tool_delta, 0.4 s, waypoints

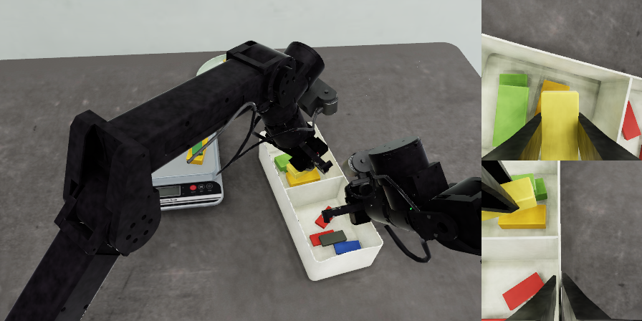R 188 549 394, -19 74 65, 96 0 27, 5. L 113 541 466, 39 91 12, 49 -9 -87, 28. Camera 609, 0 76 65, 100 0 0

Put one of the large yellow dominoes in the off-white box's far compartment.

R500500500500500500495 L505497528502502499472
